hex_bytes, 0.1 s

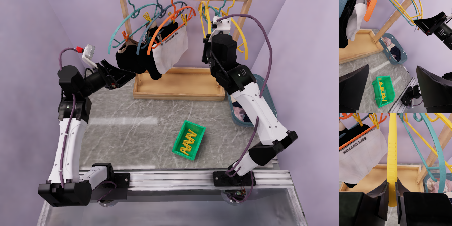R 160 487 600, -1 15 99, 100 0 1, 10. L -153 513 483, 73 -2 69, 51 -66 -55, 86. Camera 954, 1 85 52, 100 -1 0

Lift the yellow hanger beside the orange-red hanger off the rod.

7E87FB7498037F67EBFFF800800800800800800000
